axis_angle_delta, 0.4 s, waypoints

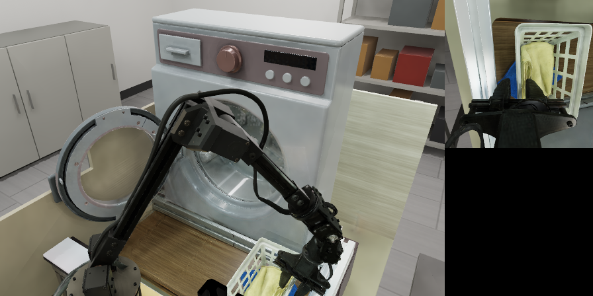R 240 -188 68, -2 28 -96, -2 96 28, 22. Camera -186 -326 599, 72 49 -50, 56 -83 0

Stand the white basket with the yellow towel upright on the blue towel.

position: 0.2 -0.2 0.2; rotation: -0.40 -0.81 -0.42 0.7; gripper: 2.2
